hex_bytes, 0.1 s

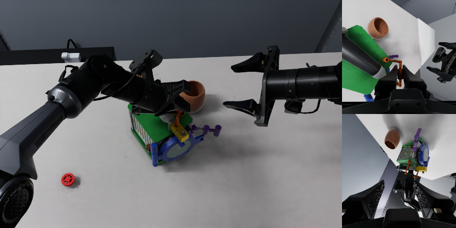R 135 473 414, -77 49 40, -24 35 -91, 76. L 25 533 405, 72 67 18, 69 -71 -16, 12. Camera 719, 0 81 59, 100 0 0

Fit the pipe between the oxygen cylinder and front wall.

8008008008008008003D47FD804804800800800FFF
